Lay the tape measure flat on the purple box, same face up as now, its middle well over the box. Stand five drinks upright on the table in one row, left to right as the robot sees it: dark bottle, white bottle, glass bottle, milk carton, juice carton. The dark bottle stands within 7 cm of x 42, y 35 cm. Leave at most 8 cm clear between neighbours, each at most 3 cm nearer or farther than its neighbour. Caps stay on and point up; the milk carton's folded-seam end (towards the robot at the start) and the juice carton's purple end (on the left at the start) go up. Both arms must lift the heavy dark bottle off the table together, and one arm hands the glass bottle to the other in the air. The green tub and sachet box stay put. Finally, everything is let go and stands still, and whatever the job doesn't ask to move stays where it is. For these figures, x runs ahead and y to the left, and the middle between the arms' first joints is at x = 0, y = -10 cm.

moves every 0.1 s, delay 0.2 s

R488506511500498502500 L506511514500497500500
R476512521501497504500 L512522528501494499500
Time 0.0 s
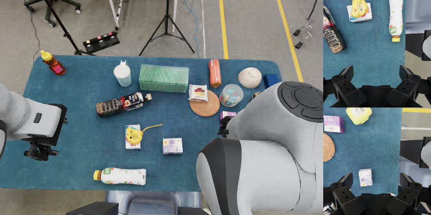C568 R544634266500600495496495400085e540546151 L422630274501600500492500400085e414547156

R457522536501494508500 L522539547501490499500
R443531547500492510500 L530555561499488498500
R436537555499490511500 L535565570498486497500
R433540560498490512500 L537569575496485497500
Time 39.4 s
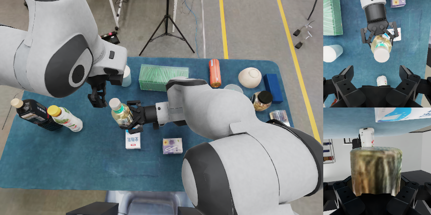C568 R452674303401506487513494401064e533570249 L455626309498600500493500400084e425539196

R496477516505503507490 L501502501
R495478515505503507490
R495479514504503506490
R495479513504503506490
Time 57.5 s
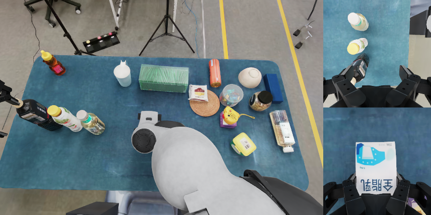C568 R487700298502594533600500494059e516553224 L391618284500600500493500400085e426542170

R476455497494505507490
R471462498492506508490
R466466500490508510490
R463466504489510512490
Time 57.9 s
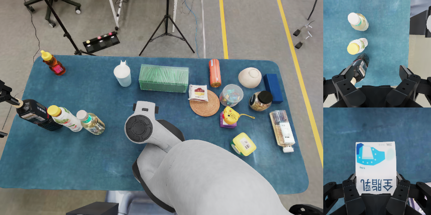C568 R481684298497596528599507488059e527546215 L391618284500600500493500400085e426542170

R459464508486514516490
R456463511484516518490
R457467512482518521490
R458471512481519522490
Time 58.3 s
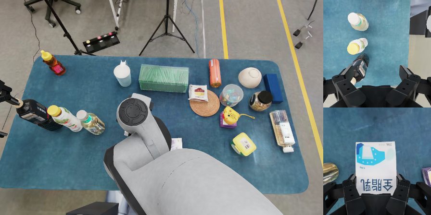C568 R470675296487598516594517472059e528544211 L391618284500600500493500400085e426542170

R462478512481520523490
R465484512480520523490
R468492512480521524490
R470498513480521524490
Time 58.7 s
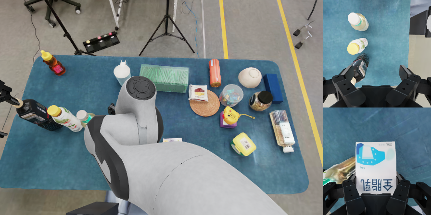C568 R459666296467594502580529448059e528544211 L391618284500600500493500400085e426542170

R473503515480521524490
R475506515479521524490
R477508515479521525490
R479509516479521525490
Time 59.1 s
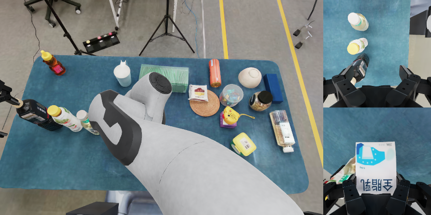C568 R452665296445583494557532424059e528545215 L391618284500600500493500400085e426542170

R481511516480521525490
R483512516480522525490
R485514516480522525490
R487515515480522526490
